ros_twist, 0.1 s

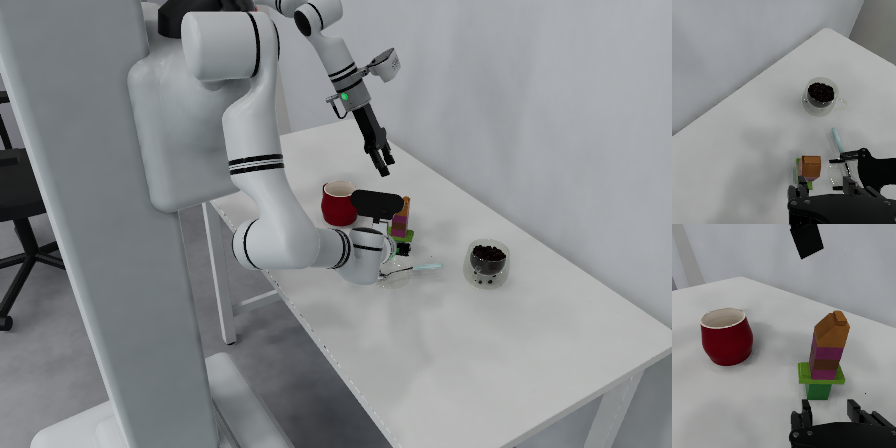R 345 -149 59, 63 54 -55, 66 -75 2, 44. L 375 -77 217, 28 -32 -90, -76 -65 0, 45. Camera -294 -915 780, 45 70 -56, 84 -55 0

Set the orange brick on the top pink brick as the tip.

right_twist: {linear: {x: 0.006, y: 0.001, z: 0.004}, angular: {x: 0.00, y: 0.00, z: 0.00}}
right_gripper: {position: 0.045}
left_twist: {linear: {x: 0.000, y: 0.000, z: 0.000}, angular: {x: 0.00, y: 0.00, z: 0.00}}
left_gripper: {position: 0.046}
